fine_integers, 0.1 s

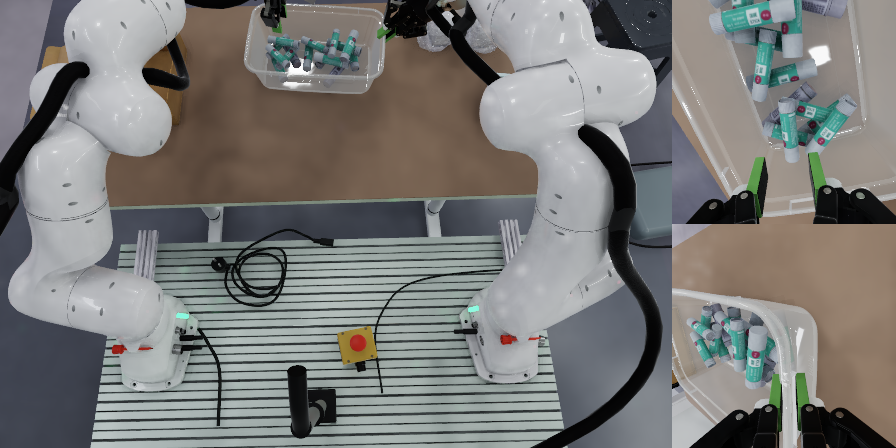R 663 -161 97, 6 64 -77, -7 -77 -64, 15. L 683 98 129, 4 -2 -100, -96 27 -5, 41. Camera -163 -17 1006, 34 -1 -94, -3 -100 0
66265,-16085,9741,-24470,1166,-388,1462,68263,9757,12901,-18862,24832,-617,4103

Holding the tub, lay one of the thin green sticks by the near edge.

66305,-16060,9743,-24467,1169,-388,2,68282,9407,10063,-18995,25005,-174,3078
